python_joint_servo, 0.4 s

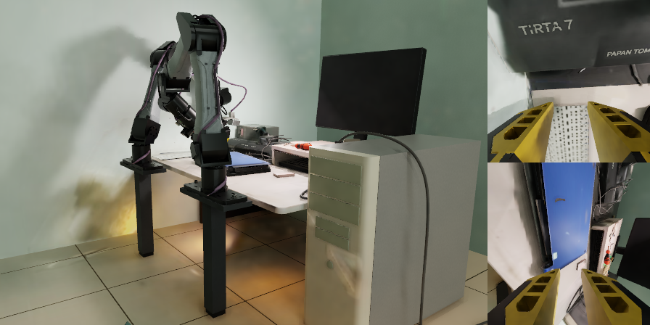R joints 81 96 61 -53 46 -1, 160 34 107, 71 -9 -70, 69 -11 72, 28. L joints 19 114 80 -44 5 22, 397 355 48, 23 -1 -97, -6 -100 0, 47. Camera -510 -1056 278, 58 79 -19, 81 -59 0
right.servo_j([1.419, 1.675, 1.056, -0.929, 0.801, -0.009])
right.gripper.move(0.028)
left.servo_j([0.339, 1.989, 1.400, -0.762, 0.089, 0.390])
left.gripper.move(0.047)

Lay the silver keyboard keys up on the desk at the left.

right.servo_j([1.422, 1.661, 1.048, -0.933, 0.769, -0.016])
left.gripper.move(0.046)
